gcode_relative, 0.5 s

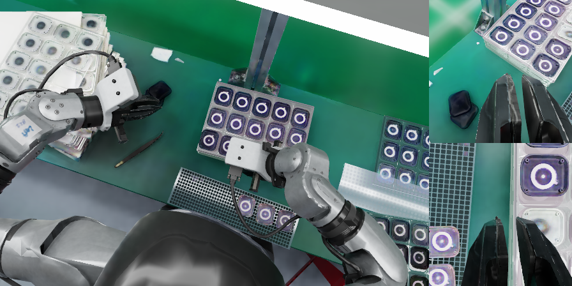R 218 5 67, -8 45 -89, 98 18 0, 11. L 230 198 168, 59 -56 -58, -69 -73 0, 8. Camera 102 20 720, 20 9 -98, 43 -90 0

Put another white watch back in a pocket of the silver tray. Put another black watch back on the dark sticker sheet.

T1 G91 G1 X7.5 Y5.7 Z3.0 A0.1 B0.2 C-0.5 S10.0
T2 G91 G1 X-1.8 Y26.6 Z10.7 A2.0 B2.0 C4.6 S6.2
